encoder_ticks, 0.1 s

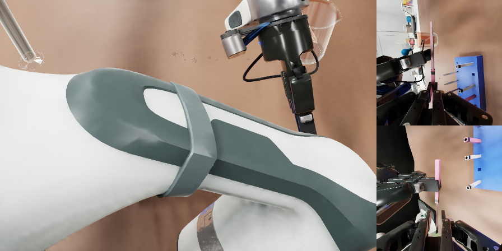R joints 27 43 17 -80 9 73 -50, 324 -143 181, -75 -27 -61, 64 -7 -76, 22. L joints -69 34 -15 -105 82 108 -39, 311 -79 170, 88 4 -47, -47 6 -88, 6. Camera 6 0 706, 52 6 -85, 5 -100 -5
2356,2538,2242,1140,2152,2877,1478,22,1267,2437,1879,859,2977,3281,1602,6

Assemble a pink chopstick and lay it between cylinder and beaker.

2319,2473,2242,1065,2170,2948,1424,22,1297,2404,1878,825,2935,3305,1577,0
